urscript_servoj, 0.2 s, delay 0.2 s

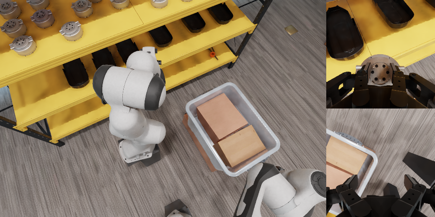R joints 17 -26 -9 -146 -4 120 26, 397 -198 280, 0 1 -100, -87 -50 -1, 85. L joints 53 -7 -5 -166 -35 199 -26, 241 654 182, 26 57 -78, 91 -42 -1, 34. Camera 4 -4 1167, 16 33 -93, 90 -44 0
servoj([0.2967, -0.4546, -0.1538, -2.5447, -0.0743, 2.0993, 0.4571]) # right
rq_move(1) # right
servoj([0.9204, -0.1288, -0.0938, -2.9014, -0.6085, 3.4753, -0.4549]) # left
rq_move(152) # left

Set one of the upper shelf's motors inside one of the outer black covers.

servoj([0.9296, 0.0026, -0.0038, -2.8958, -0.4894, 3.6085, -0.6051]) # left
rq_move(254) # left
